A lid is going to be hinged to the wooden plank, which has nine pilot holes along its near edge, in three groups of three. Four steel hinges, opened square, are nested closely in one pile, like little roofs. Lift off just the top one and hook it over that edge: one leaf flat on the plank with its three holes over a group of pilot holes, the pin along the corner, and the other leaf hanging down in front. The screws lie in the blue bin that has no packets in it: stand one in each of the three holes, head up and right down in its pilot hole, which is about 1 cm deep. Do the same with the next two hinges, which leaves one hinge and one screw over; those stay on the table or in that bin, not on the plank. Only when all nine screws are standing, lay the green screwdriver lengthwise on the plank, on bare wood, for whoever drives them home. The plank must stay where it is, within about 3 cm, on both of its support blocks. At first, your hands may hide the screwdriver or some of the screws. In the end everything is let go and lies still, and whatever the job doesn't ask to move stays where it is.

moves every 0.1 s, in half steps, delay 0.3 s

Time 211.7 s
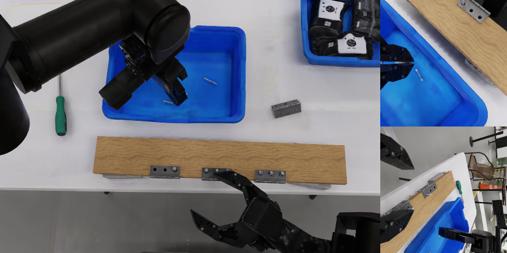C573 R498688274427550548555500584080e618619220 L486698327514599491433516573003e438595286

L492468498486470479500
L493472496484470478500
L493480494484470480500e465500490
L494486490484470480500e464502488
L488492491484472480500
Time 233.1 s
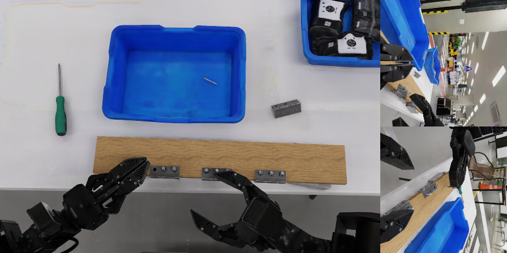C573 R498688274427550548555500584080e618619220 L473678287578504562562501422004e384617220

L499516504
L502514502500498498500
L502512502502498498500
L502510502
L500506502
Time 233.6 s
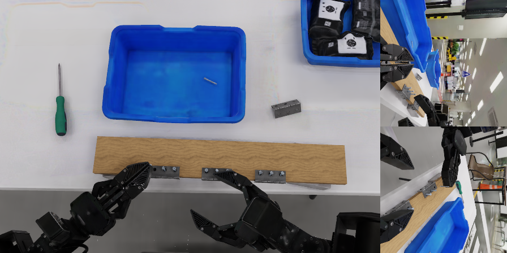C573 R498688274427550548555500584080e618619220 L473683287575501566566500425004e389624217

L500504502
hold
L502500502
hold
hold
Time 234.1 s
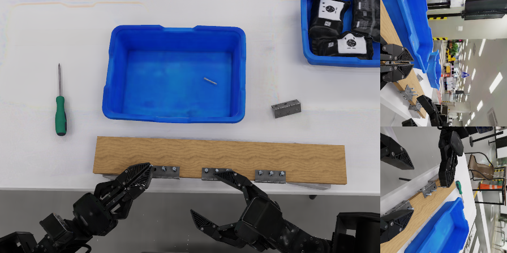C573 R498688274427550548555500584080e618619220 L473685287575501566566500425004e391626217

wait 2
L500500502
hold
L500504502
L502508500
L500508500
L500504500
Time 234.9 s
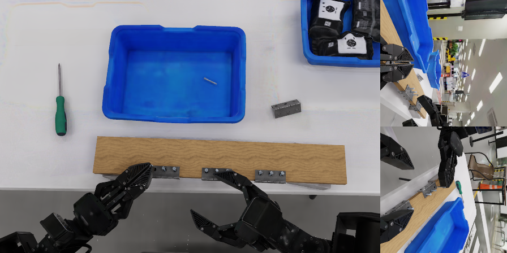C573 R498688274427550548555500584080e618619220 L473685287575500566566500425004e391627217

L500504502
hold
hold
hold
hold
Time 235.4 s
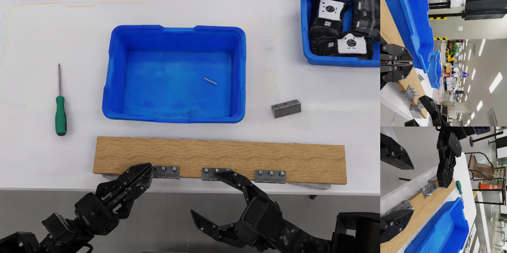C573 R498688274427550548555500584080e618619220 L473687287575500566566500425004e392628217

hold
L498502498
L498504498
L498504498
L498504498
L501504496
L501504496
